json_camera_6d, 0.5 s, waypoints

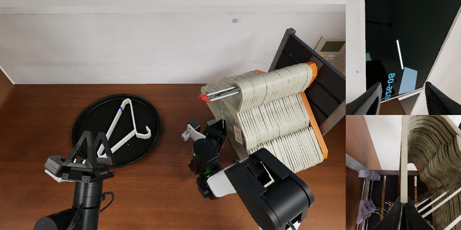R 167 28 753, 50 -69 52, -2 -61 -79, 5. L -173 49 492, 7 -99 13, -24 -14 -96, 52. Camera 779, -1 -60 -80
{"right": {"position": [0.167, 0.028, 0.753], "rotation": [-0.868, -0.384, 0.315, -0.018, -0.609, -0.793], "gripper": 0.005}, "left": {"position": [-0.173, 0.049, 0.492], "rotation": [-0.969, -0.037, 0.245, -0.238, -0.144, -0.961], "gripper": 0.052}}

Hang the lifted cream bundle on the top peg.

{"right": {"position": [0.166, 0.025, 0.749], "rotation": [-0.868, -0.382, 0.317, -0.020, -0.610, -0.792], "gripper": 0.046}, "left": {"position": [-0.173, 0.049, 0.492], "rotation": [-0.969, -0.037, 0.243, -0.236, -0.144, -0.961], "gripper": 0.052}}
